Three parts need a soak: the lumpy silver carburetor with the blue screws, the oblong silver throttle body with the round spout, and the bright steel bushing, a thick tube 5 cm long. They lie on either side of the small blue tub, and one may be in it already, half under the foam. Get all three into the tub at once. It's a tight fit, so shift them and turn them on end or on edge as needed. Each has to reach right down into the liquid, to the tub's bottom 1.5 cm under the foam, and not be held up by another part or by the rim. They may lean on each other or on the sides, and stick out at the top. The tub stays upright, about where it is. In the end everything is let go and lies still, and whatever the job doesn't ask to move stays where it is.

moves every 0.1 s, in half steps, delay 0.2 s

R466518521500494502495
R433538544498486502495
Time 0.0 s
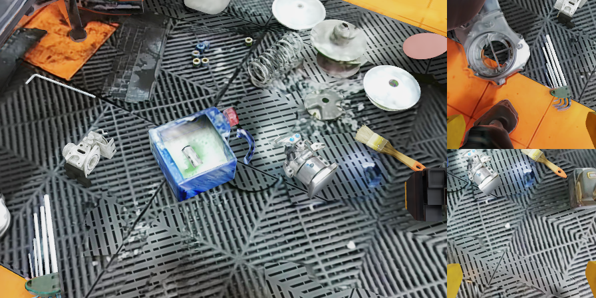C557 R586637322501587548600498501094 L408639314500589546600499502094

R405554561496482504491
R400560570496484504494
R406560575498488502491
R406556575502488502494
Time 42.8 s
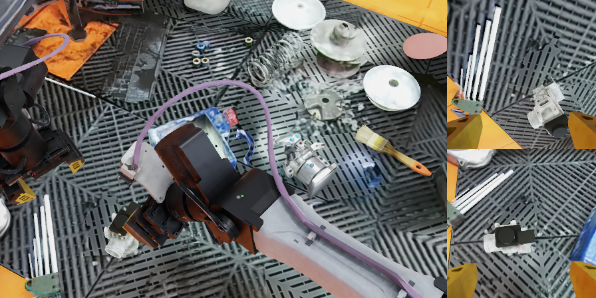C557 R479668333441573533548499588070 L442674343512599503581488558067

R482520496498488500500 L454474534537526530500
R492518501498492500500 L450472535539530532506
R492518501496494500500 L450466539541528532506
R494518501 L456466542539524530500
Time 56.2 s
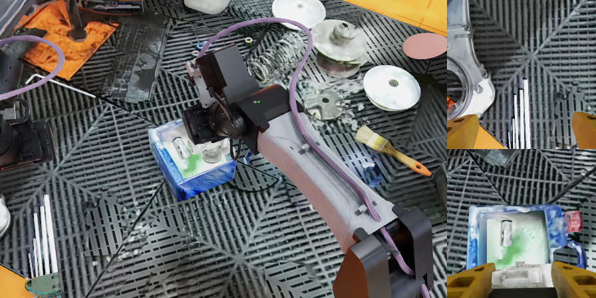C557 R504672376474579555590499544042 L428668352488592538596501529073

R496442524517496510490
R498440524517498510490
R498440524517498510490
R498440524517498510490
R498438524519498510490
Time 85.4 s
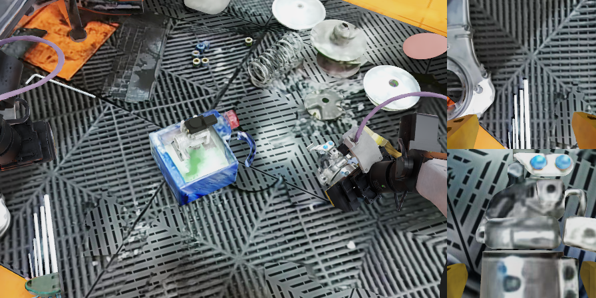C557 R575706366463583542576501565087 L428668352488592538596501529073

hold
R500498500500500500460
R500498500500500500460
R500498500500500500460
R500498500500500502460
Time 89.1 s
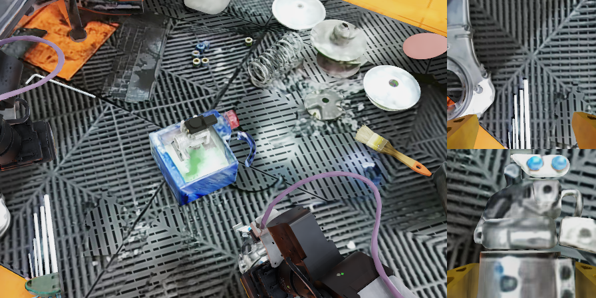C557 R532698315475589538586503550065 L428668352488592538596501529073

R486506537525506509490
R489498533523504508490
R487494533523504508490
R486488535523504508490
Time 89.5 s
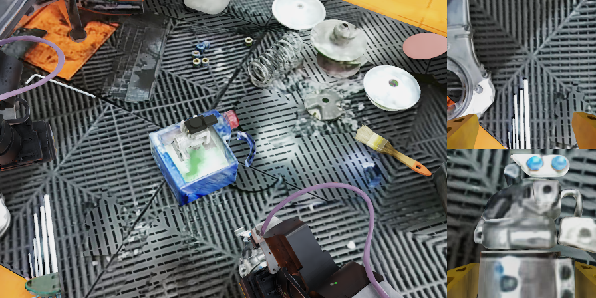C557 R532703315476588540588502547065 L428668352488592538596501529073

R489494531521504506490
R491500525520502506490
R496504520516502504490
R499510514514502501490
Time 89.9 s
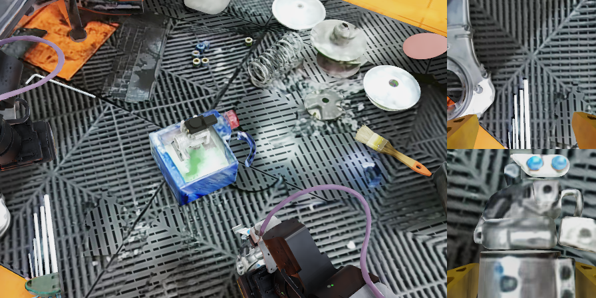C557 R531704318474586544588503547065 L428668352488592538596501529073

R501514510510502499490
R503514506508502499490
R506514503506502499490
R508514499
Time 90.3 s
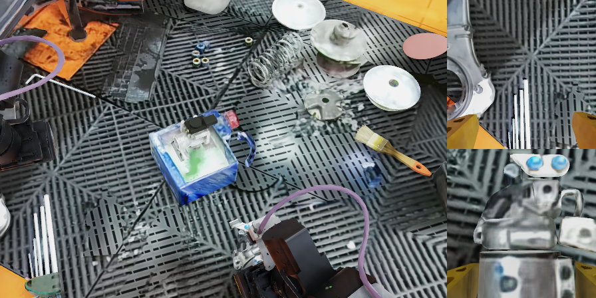C557 R530704320472584547588503547065 L428668352488592538596501529073

R508514497
R508514497
R509514495
R509514495
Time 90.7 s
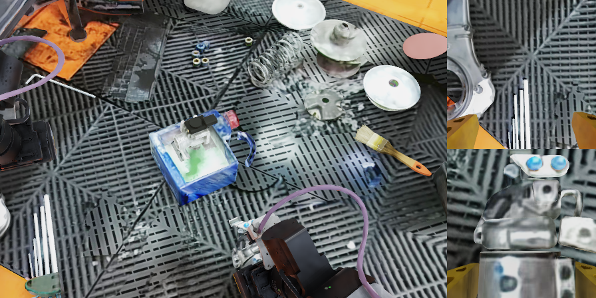C557 R530704320472583548588502547065 L428668352488592538596501529073

R509514495
R509514495
R509514495
R509514495
R509514493
R511514491
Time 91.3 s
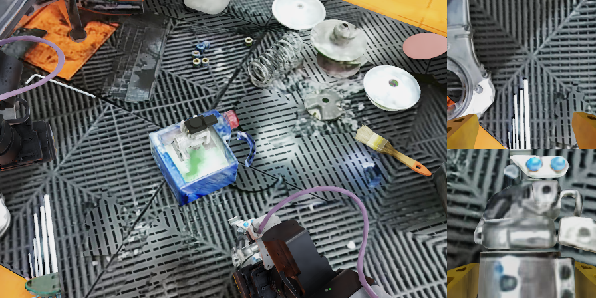C557 R529704321472582550588502547065 L428668352488592538596501529073

R511514491499502494490
R511514491497502494526
R511514491497502494526
R511514491497500494523
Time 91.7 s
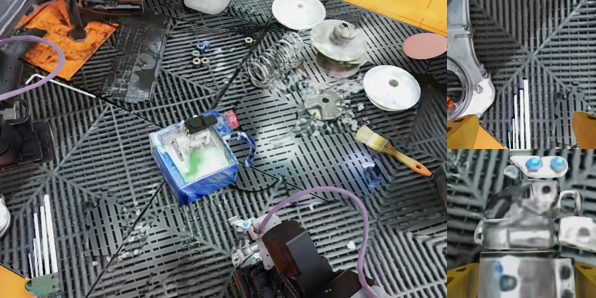C557 R529704321471582550588502547066 L428668352488592538596501529073

R509506495
R506500497
R506500497
R504456498487500491500
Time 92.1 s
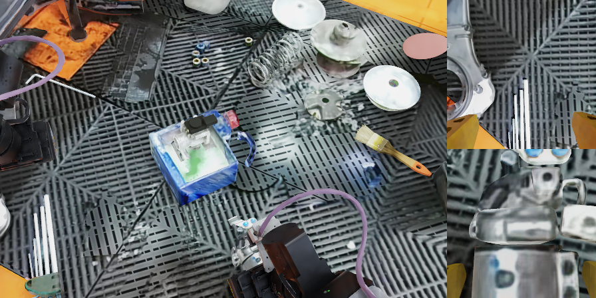C557 R530706320473583549589502547089 L428668352488592538596501529073

R502410498473500485500
R493390513462500480500
R494400516456500478500
R503458506443500468500
R516496498434500461500
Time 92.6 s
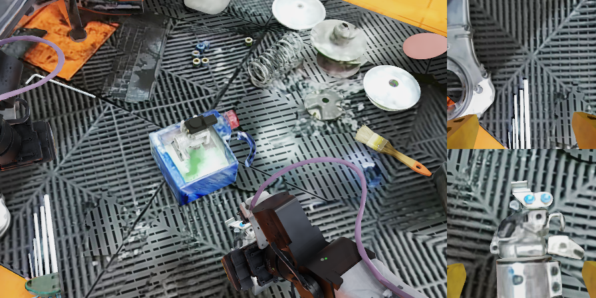C557 R526691325475587543588502547089 L428668352488592538596501529073

R516504500437498464500
R514494499447498469500
R515488493456496476500
R520486484468496483500
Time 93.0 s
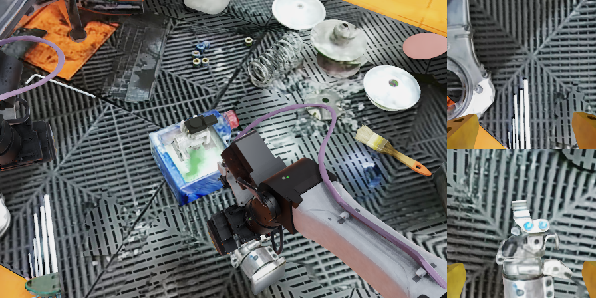C557 R522689333489597521589501545089 L428668352488592538596501529073

R522488482469496485505
R520488484473498485505
R513486495475498487500
R511488493477498488500
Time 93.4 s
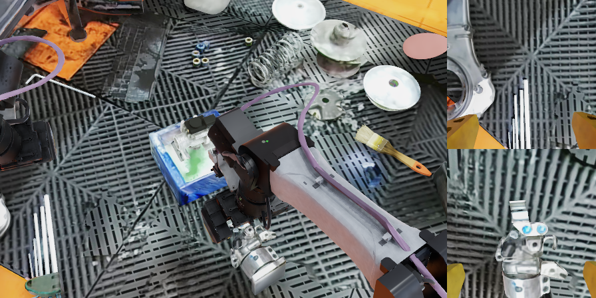C557 R521688335496600508589500546092 L428668352488592538596501529073

R513488493477498488500
R515486491477498488500
R515486491477498488500
R520488486481498490500
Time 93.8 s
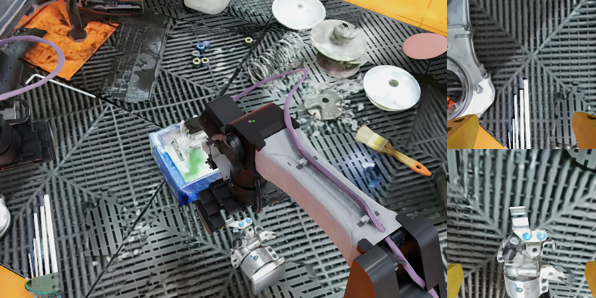C557 R520688338500600501589500546093 L428668352488592538596501529073

R520490480485498492500
R522490476486498495500
R520488480488498495500
R518488484490498495500
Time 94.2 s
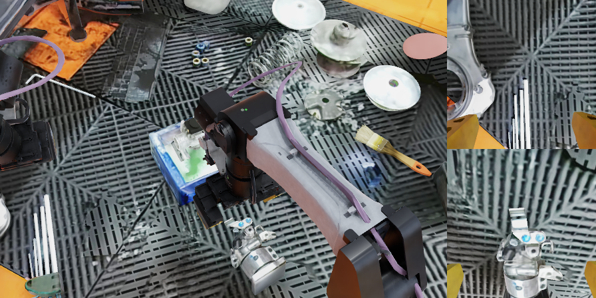C557 R520688339503600496589499546093 L428668352488592538596501529073

R518488486492498497500
R515488487492498497500
R515490487492498497500
R515490487492498497500
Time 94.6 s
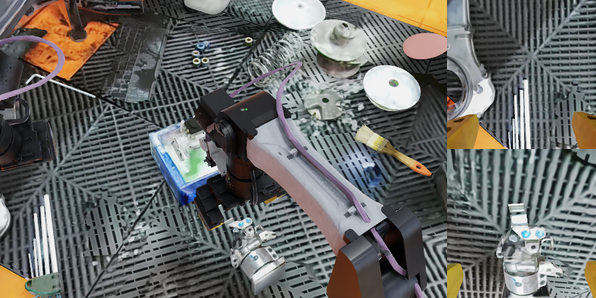C557 R520687338503600495589499546093 L428668352488592538596501529073

R515490487492498497500
R515490487492498497500
R515490487492498497500
R513490489494498497500
R507492493
R503494494
R500496496
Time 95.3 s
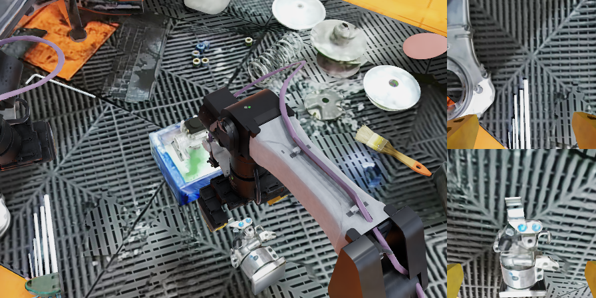C557 R522687337504600493589500546093 L428668352488592538596501529073

R500496498
hold
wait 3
R501526492492494495500
R501556486485490488500
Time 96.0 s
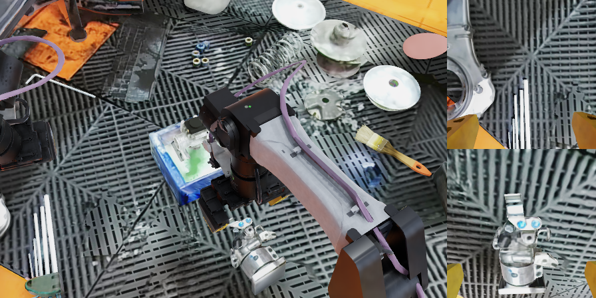C557 R522686337505600492589500546093 L428668352488592538596501529073

R502568482483490486500
R508578481483490486500
R508570479487490489500
R504562484493492491500
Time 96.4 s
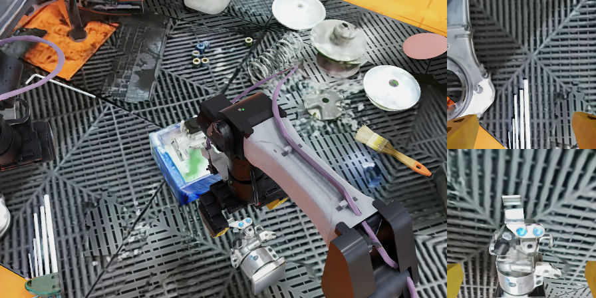C557 R523692336508599486587500549093 L428668352488592538596501529073

R499550490497492494500
R497546492498494496500
R499542492500494496500
R501538492
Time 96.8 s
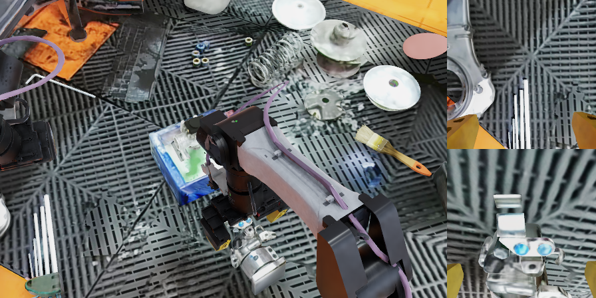C557 R524700333511598481586500551093 L428668352488592538596501529073

R501536492
R499530494
R499528494
R499528494
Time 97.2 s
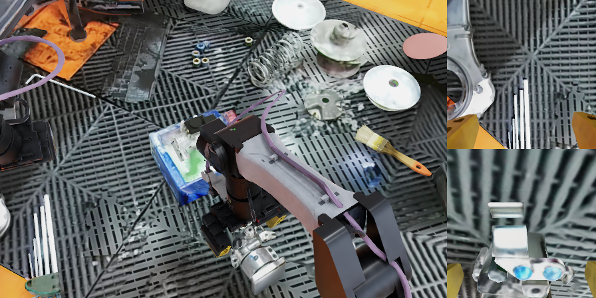C557 R524704333512597480586500551093 L428668352488592538596501529073

R501524494
R501518494
R498512496
R499510494
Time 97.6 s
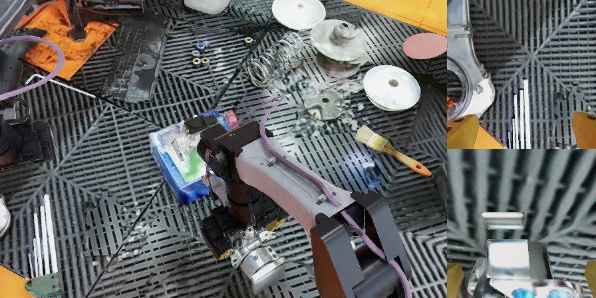C557 R524707332512597481586500551093 L428668352488592538596501529073

R501510494
R501508494
R501508494
R501508492
R501508492
R501508492
R501508492
R501508492
R501506494
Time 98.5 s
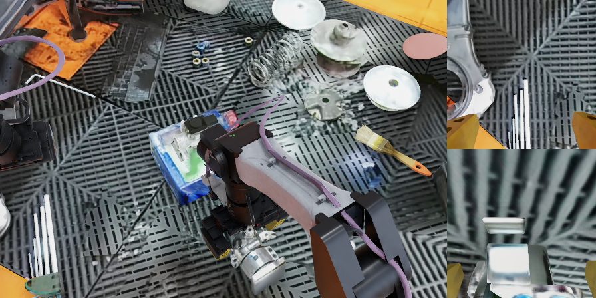C557 R524708333511598481586500551093 L428668352488592538596501529073

R500504498
hold
hold
hold
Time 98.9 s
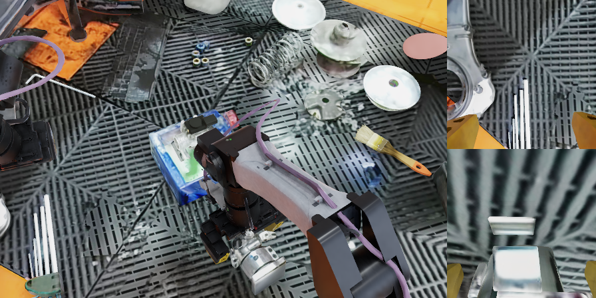C557 R524708332513597481585499553093 L428668352488592538596501529073

hold
R502500500500500500460
R502500500500500500460
R502500500500500500460
R502498500500500500460
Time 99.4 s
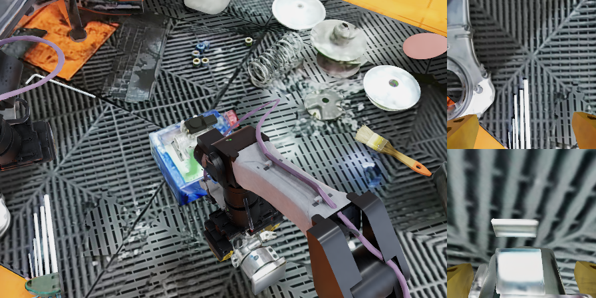C557 R524709332513597481585499553078 L428668352488592538596501529073

R502498500500500500460
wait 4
R502458502513502507490
R502418502527502515490
R499384506538502522490
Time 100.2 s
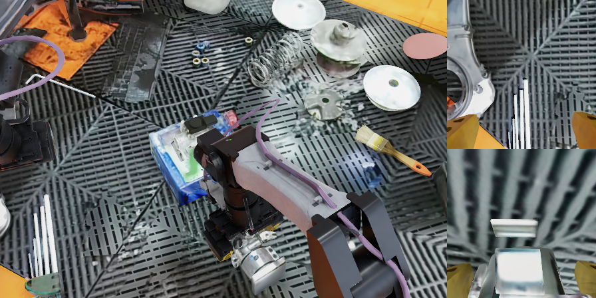C557 R524709332513597482585499553078 L428668352488592538596501529073

R495356512546504527490
R488356519551504531490
R486374521551504531490
R486398521549504529490
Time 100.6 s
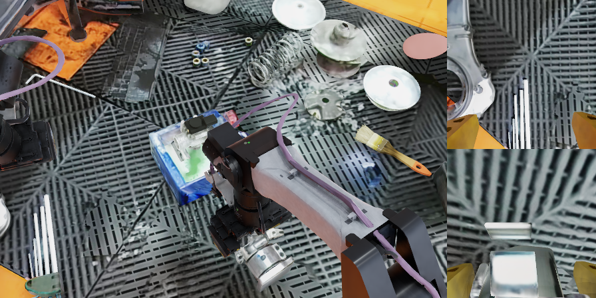C557 R525697331505600497585498553076 L428668352488592538596501529073

R481410524549506529490
R477410530553506531490
R474400536557506536490
R474412536547504531490
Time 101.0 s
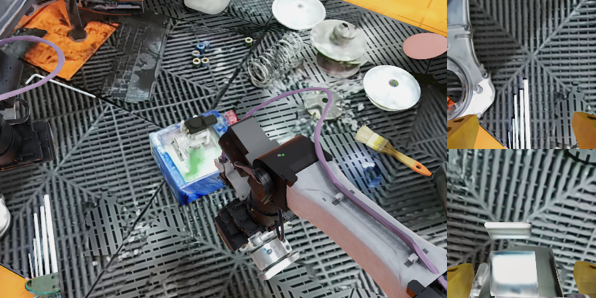C557 R525685331494599516585497552076 L428668352488592538596501529073

R474428536536504524490
R475446534526504519490
R479456528519504514490
R482458522517504514490
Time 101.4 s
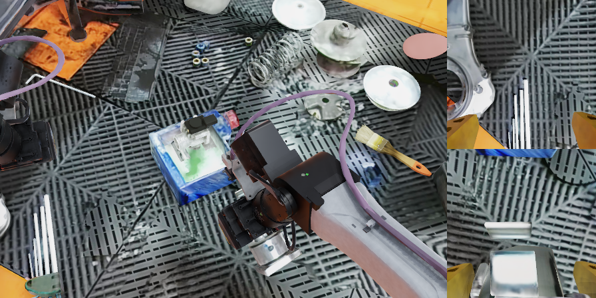C557 R524679333486594530586496551076 L428668352488592538596501529073

R482458522517504514490
R482458522517504514490
R482458522517504514490
R482458522517504514490
R482458522517504514490
R484460520515502512490
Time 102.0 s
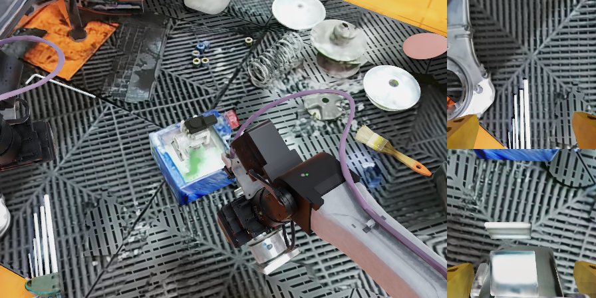C557 R524679333486594530586497551076 L428668352488592538596501529073

R486462515513502509490
R489468511509500507490
R491474509508500505490
R493476509508500505490
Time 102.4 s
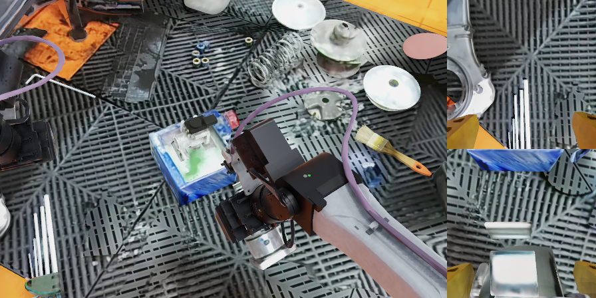C557 R523677334484593534587497550076 L428668352488592538596501529073

R493476509508500505490
R493476509508500505490
R493476509508500505490
R493476509508500505490
R493478509508500505490
R495480510506500505490
R495488508
R498494504
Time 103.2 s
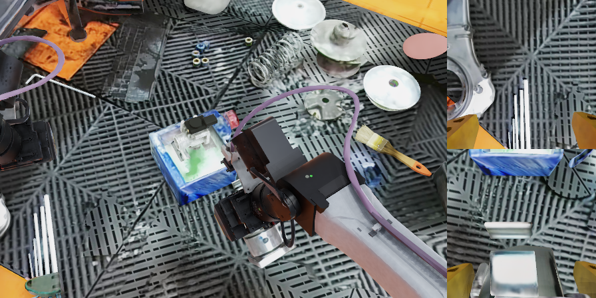C557 R523675335482592536587498549076 L428668352488592538596501529073

hold
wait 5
R497492506515502510490
R495484508528502517490
R495480508540502524490
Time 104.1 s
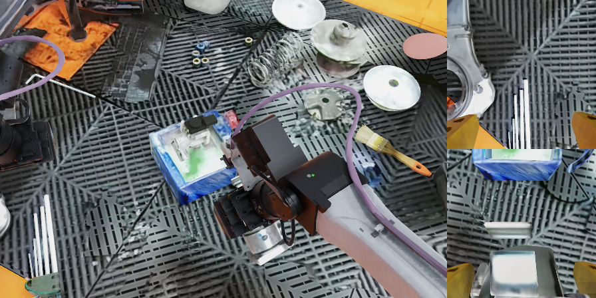C557 R522673335481591537587498549076 L428668352488592538596501529073

R493480511546502525490
R486480519550502527490
R483478526551504529490
R481474530553504529490
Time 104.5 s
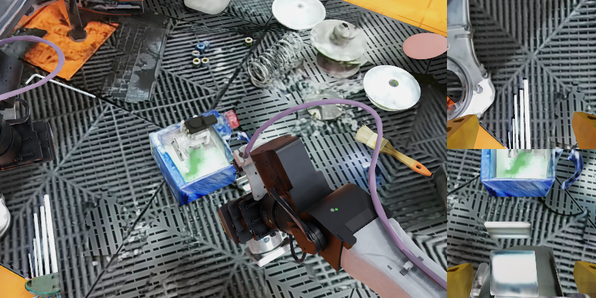C557 R523670334472581552587499549076 L428668352488592538596501529073

R480464534557504532490
R480456534559504534490
R480448534561504536490
R476448544555504532490
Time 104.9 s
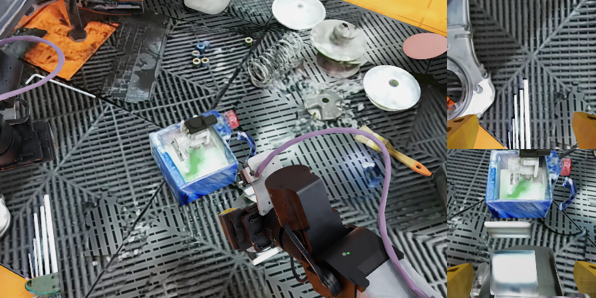C557 R522670335465565567588499548076 L428668352488592538596501529073

R471450551549504529490
R473454546540502522490
R476470542529502515490
R482488534519502510490
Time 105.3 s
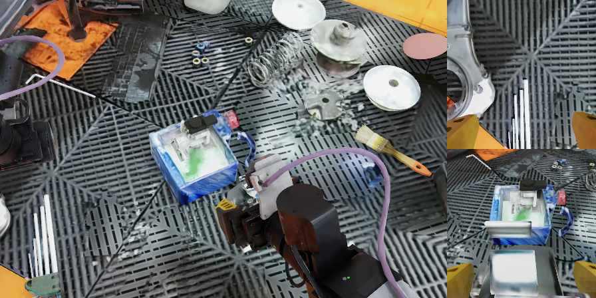C557 R520666338459546579589500546076 L428668352488592538596501529073

R483498532514500505490
R487498527512500505490
R487492529512500505490
R487486531514500505490
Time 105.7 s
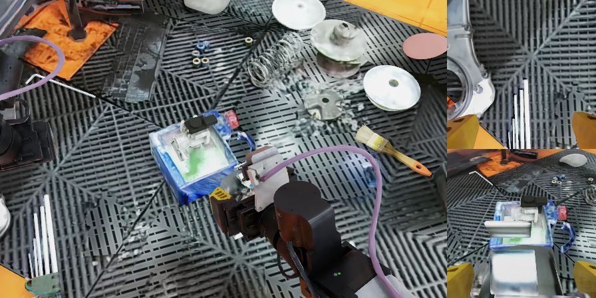C557 R518666341458541581589501546076 L428668352488592538596501529073

R484484535514500505490
R482480536514500505490
R485474533515500508490
R487470529515500508490
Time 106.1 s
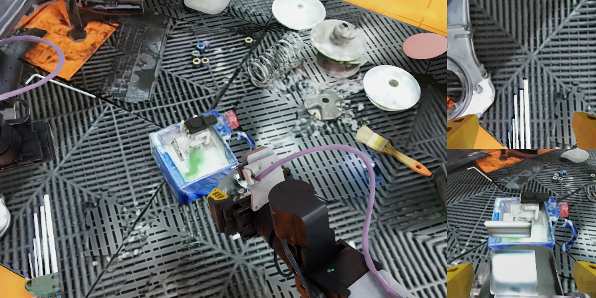C557 R517668343458542580589501546076 L428668352488592538596501529073

R489472525515500508490
R490474523515500508490
R490476523515500508490
R492478521514500505490
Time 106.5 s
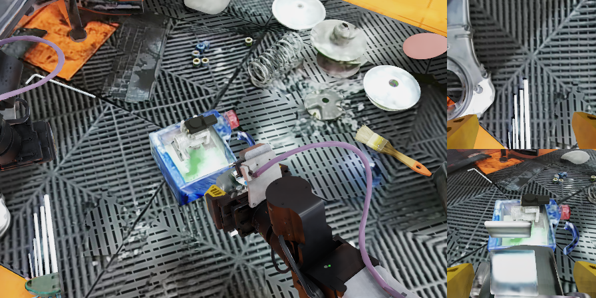C557 R516668344458542581589501546076 L428668352488592538596501529073

R492478521514500505490
R492480521514500505490
R492480521514500505490
R494480521514500505490
R494480521514500505490
R492480521514500505490
R492480521514500505490
R492480521514500505490
R492480521514500505490
R492480521514500505490
R479474548527500513490
R469468573542500520490
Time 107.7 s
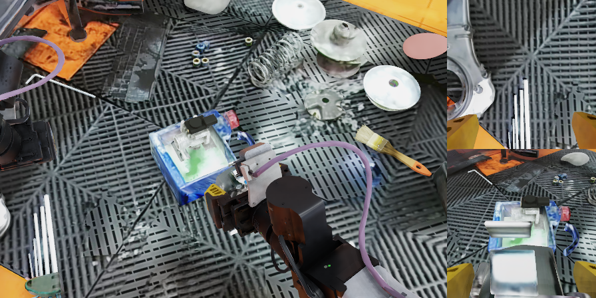C557 R516667344458541581589501546076 L428668352488592538596501529073

R471464565538500520490
R471450569546498525490
R466430575551496529490
R469426565550496527490
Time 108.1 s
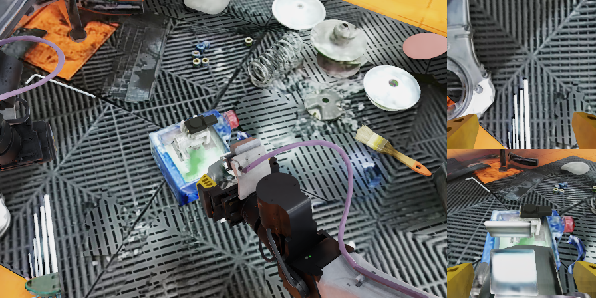C557 R513671352457534584589499546076 L428668352488592538596501529073

R465438567540496522490
R463448567532496519490
R466452559528496517490
R470468555521498512490
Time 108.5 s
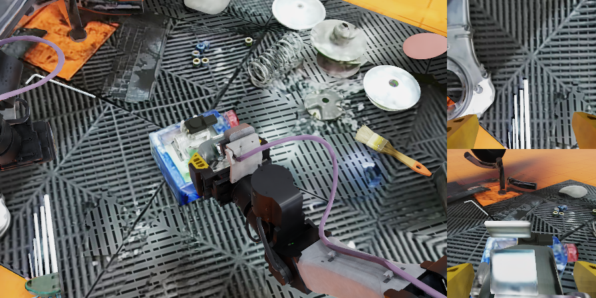C557 R508669362455518588589499546076 L428668352488592538596501529073

R475482550515498508490
R475484550513498507490
R477488546511498507490
R487494529510498505490
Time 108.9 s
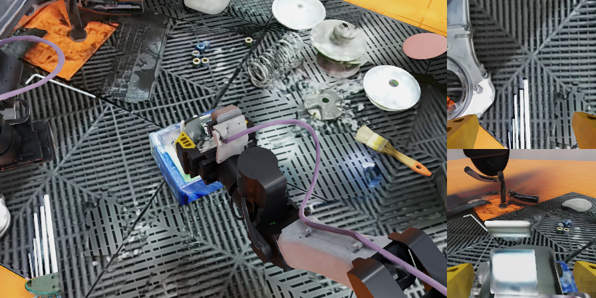C557 R503668371455512588589500546076 L428668352488592538596501529073

R492496519510498505490
R497508510506498505490
R499518506502498502490
R502530500498498500490
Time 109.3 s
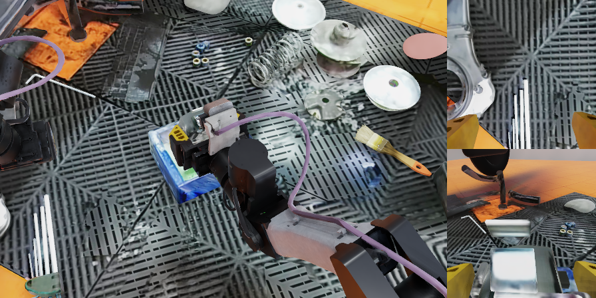C557 R500671375454512588589500546076 L428668352488592538596501529073

R505540494494498499490
R507552489490498497490
R509562487488498497490
R510562485488498497490
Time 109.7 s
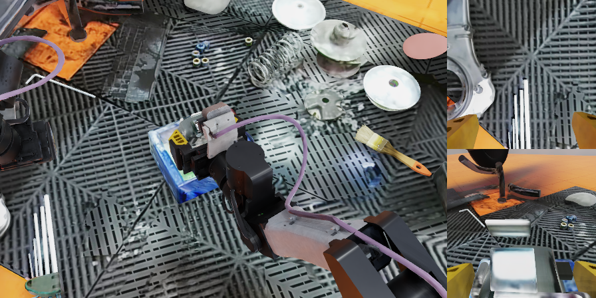C557 R500675376455515588589499546076 L428668352488592538596501529073

R507564487492498497490
R507558489
R505550490
R505534492
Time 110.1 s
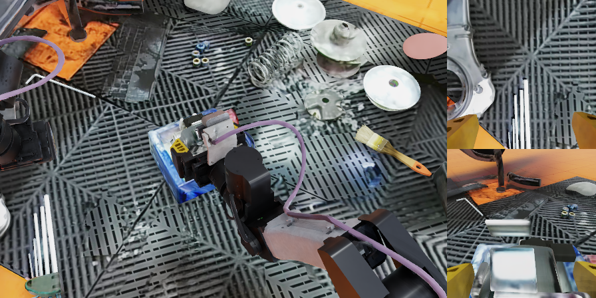C557 R501682375455520587589499546076 L428668352488592538596501529073

R505520492505498507490
R505516492507498507490
R505518492507498507490
R505522492507498507490
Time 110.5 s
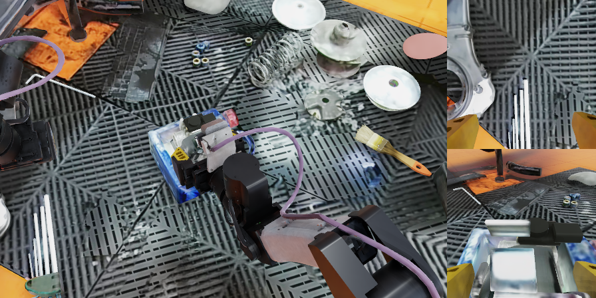C557 R501687374455522587589499546076 L428668352488592538596501529073

R505520490507498507490
R505518490505498507490
R505516488
R507516489
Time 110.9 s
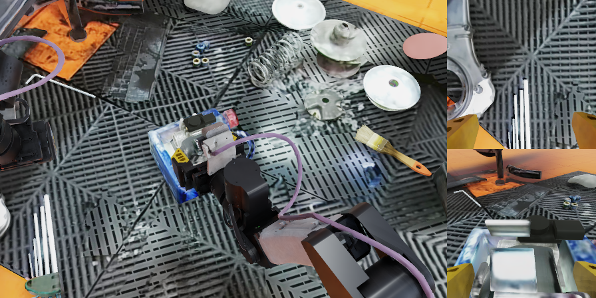C557 R501689375455519587589499546076 L428668352488592538596501529073

R507516489
R505516488
R505516490
R507516491
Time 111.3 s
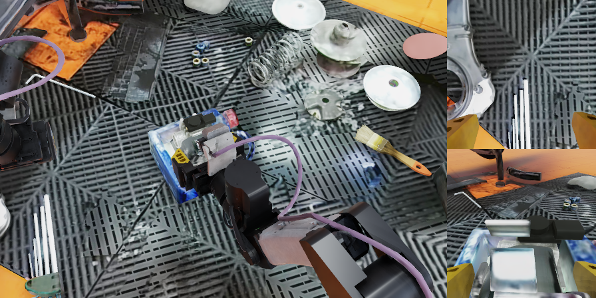C557 R501689374455518587589499546076 L428668352488592538596501529073

R505516490
R505516490
R505516490
R505516490
R505516490
R505516490
R505514492
R503514494
R502514496
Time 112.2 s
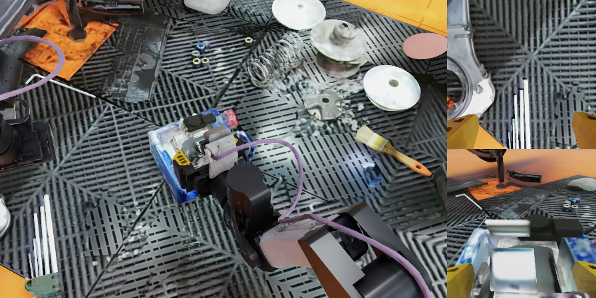C557 R501689374454516588589500546076 L428668352488592538596501529073

R502514496
R502514496
R502514496
R502514498
R502514498
R502514498
R502514498
R502514496
